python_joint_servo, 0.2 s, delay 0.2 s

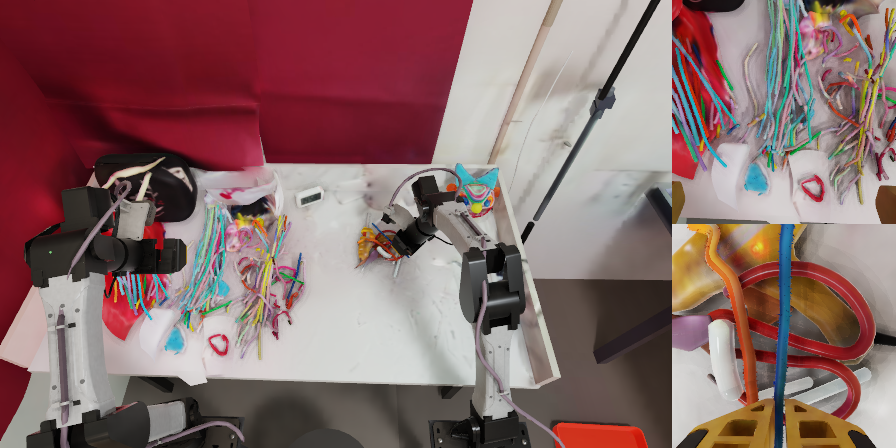R joints 11 129 105 -55 -20 -34, 458 -164 45, 11 38 -92, 73 -65 -18, 3. L joints 13 77 99 -84 7 10, 276 354 310, 49 -1 -87, 1 -100 2, 94. Camera -107 -26 981, 56 3 -83, 2 -100 -2
right.servo_j([0.189, 2.256, 1.825, -0.956, -0.348, -0.587])
right.gripper.move(0.003)
left.servo_j([0.227, 1.341, 1.726, -1.460, 0.126, 0.180])
left.gripper.move(0.094)

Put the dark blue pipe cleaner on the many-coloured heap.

right.servo_j([0.180, 2.200, 1.849, -0.987, -0.354, -0.601])
right.gripper.move(0.000)
